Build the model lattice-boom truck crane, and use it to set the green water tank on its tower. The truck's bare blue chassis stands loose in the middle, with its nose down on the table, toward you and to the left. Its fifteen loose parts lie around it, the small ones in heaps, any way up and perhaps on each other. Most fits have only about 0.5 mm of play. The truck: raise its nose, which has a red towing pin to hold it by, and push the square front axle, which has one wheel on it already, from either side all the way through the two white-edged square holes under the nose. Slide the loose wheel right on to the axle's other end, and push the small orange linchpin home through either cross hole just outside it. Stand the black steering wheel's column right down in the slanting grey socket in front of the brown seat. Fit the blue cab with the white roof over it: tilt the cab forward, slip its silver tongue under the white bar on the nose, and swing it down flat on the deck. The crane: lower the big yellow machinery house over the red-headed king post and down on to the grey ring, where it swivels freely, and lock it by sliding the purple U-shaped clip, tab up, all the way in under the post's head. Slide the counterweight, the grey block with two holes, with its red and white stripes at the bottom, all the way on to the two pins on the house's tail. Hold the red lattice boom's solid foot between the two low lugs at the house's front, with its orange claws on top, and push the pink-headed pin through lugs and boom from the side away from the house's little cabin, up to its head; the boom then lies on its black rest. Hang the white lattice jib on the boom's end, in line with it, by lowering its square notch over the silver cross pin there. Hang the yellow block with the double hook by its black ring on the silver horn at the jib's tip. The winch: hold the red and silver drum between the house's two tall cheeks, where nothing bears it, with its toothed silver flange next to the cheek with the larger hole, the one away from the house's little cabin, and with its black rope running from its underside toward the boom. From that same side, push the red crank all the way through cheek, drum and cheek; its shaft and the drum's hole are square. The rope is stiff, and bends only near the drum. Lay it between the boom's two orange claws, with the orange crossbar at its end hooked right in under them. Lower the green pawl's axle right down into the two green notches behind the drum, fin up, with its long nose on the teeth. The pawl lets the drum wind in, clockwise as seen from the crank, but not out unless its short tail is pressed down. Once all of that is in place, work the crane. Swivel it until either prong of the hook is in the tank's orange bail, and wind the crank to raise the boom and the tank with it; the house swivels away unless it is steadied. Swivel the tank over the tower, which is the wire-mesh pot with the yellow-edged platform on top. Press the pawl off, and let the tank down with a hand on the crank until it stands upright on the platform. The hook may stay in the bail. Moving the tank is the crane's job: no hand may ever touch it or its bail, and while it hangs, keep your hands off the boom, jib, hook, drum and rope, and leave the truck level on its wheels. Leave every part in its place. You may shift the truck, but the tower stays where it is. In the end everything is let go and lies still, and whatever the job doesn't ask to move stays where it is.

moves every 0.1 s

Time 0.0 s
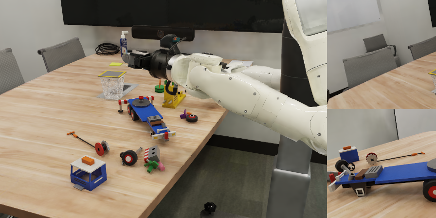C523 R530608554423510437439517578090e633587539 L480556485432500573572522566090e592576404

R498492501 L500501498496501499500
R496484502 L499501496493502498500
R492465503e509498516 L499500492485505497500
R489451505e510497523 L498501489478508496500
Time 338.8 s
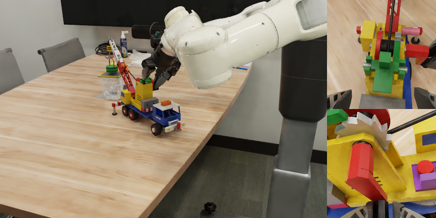C523 R491604553445564446449526582012e600540601 L488584531460576552579500561053e524540421

L497492504
L499501503
L499502503
L499502503500500500460e496492503
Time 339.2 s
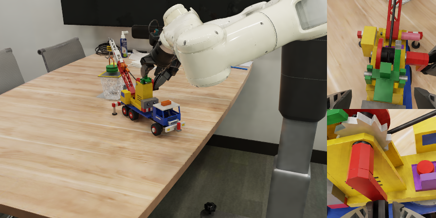C523 R491604553445564446449526582012e600540601 L487584532460576552579500561046e523539423

L499503504500500499460e496491503
L498502503499500500467
L499503503500500500486
L500502502
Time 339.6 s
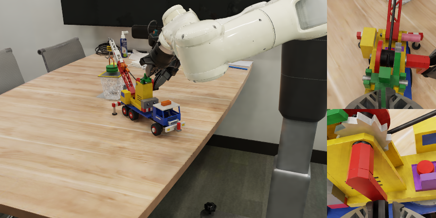C523 R491604553445564446449526582012e600540601 L486584533460576551579500561003e522537424

hold
hold
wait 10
L500503500
L500506500
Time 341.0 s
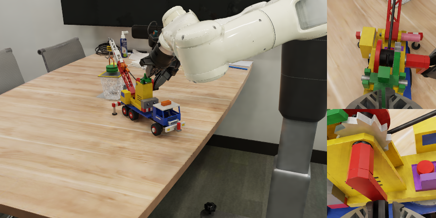C523 R491604553445564446449526582012e600540601 L487585534460576552579500561003e522537424

L500506500
L499506500
L499506500499500500500
L500506500e498496501
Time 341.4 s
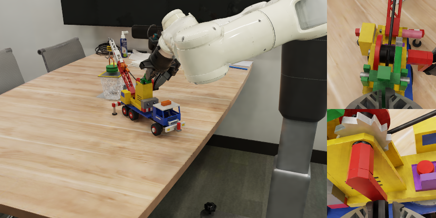C523 R491604553445564446449526582012e600540601 L486588534460576551579500561003e522538424

L500503500e498495500
hold
hold
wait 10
R497500500
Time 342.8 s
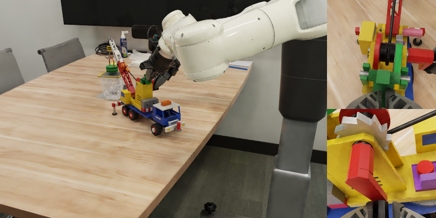C523 R491604553446564446449526582012e600540601 L486588534460576551579500561003e522537424

R495500501
R494499502
R495499504
R495498505
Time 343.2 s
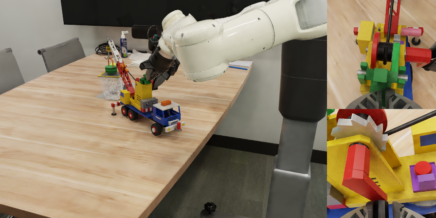C523 R490604554446564446449526582012e599540601 L486588534460576551579500561003e522537424

R495498505
R496497505
R496496506
R496496506
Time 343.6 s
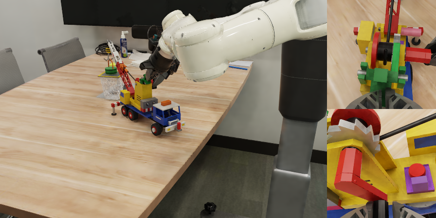C523 R489603555446564446449526582012e598540600 L486588534460576551579500561003e522537424

R496496505
R496495504
R496495505
R496494505
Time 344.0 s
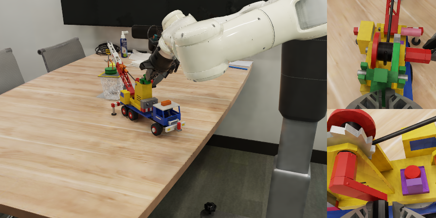C523 R488602556446565446449526582012e598539600 L486588534460576551579500561003e522537424

R496494505
R497495503
R497496502
R497496502
